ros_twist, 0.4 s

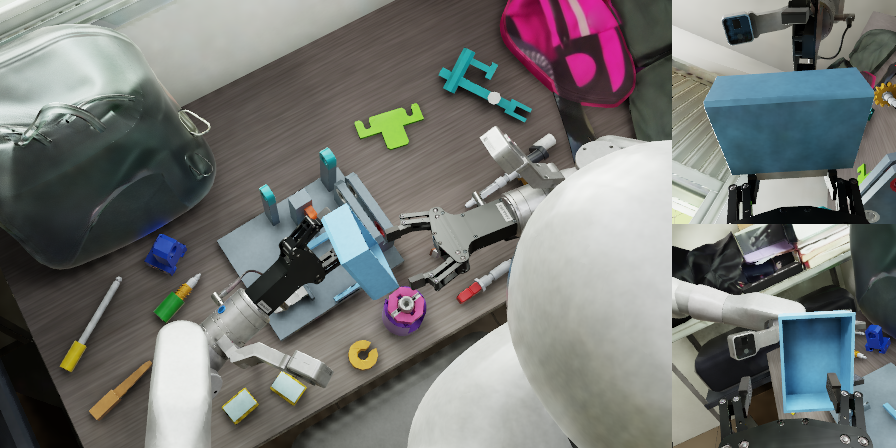R 256 -29 239, 16 99 -4, 92 -16 -35, 71. L 338 28 202, 18 -97 19, -36 -24 -90, 62. Camera 52 198 1220, 27 -16 -95, -51 -86 0

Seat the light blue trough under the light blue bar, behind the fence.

right_twist: {linear: {x: 0.003, y: 0.063, z: -0.002}, angular: {x: -0.01, y: 0.00, z: 0.00}}
right_gripper: {position: 0.017}
left_twist: {linear: {x: 0.000, y: 0.000, z: 0.000}, angular: {x: 0.00, y: 0.00, z: 0.00}}
left_gripper: {position: 0.021}
